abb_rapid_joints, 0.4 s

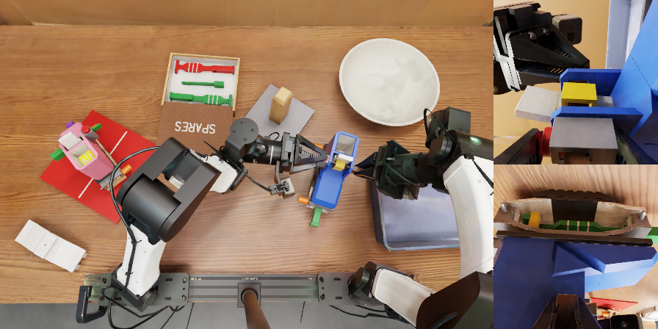R joints -17 79 58 -66 -33 91, 249 -233 154, 20 49 -85, -95 32 -3, 12. L joints -37 124 52 70 60 92, 278 -146 151, -13 -99 0, 0 0 -100, 42. Camera 55 23 816, 30 -1 -95, 0 -100 1
T_ROB_R: MoveAbsJ [-17.4,79.2,57.6,-66.5,-32.7,91.4], vmax, fine, tool0;
T_ROB_R: g_MoveTo 12.0;
T_ROB_L: MoveAbsJ [-37.2,123.7,52.1,70.0,60.1,91.9], vmax, fine, tool0;
T_ROB_L: g_MoveTo 41.6;

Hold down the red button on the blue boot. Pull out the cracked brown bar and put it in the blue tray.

T_ROB_R: MoveAbsJ [-21.2,80.0,59.2,-67.6,-32.2,86.7], vmax, fine, tool0;
T_ROB_R: g_MoveTo 8.5;
T_ROB_L: MoveAbsJ [-36.7,123.5,51.7,70.2,60.0,91.9], vmax, fine, tool0;
T_ROB_L: g_MoveTo 40.5;
